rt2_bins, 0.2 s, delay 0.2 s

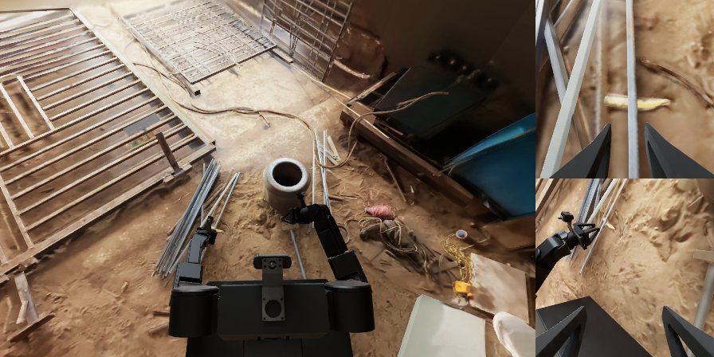R 442 -108 285, 16 67 -72, 29 -73 -62, 70. L 502 283 50, 63 -14 -76, -31 -95 -9, 31. Camera -144 29 1457, 57 -3 -82, -4 -100 2

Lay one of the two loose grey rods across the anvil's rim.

0 128 128 128 128 128 128 76 128 128 124 128 127 128 173
